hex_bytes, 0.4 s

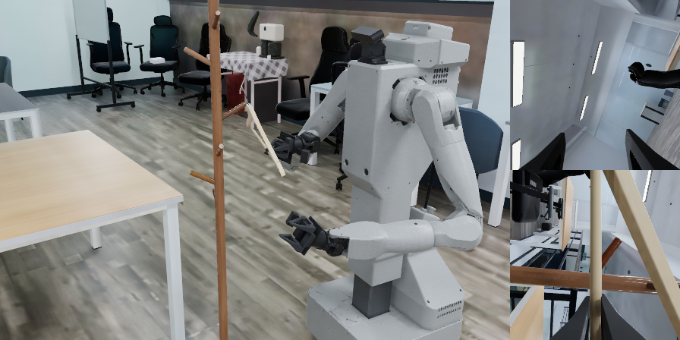R 45 523 1614, -72 -5 -69, 12 -99 -6, 9. L 95 673 1331, -73 -47 -50, -51 86 -5, 48. Base. Head -14 28. Camera 1549, 0 34 94, 100 0 0

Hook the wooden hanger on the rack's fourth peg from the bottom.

A24863AFC5086B86E1FFF800800800800800800788800800800800800
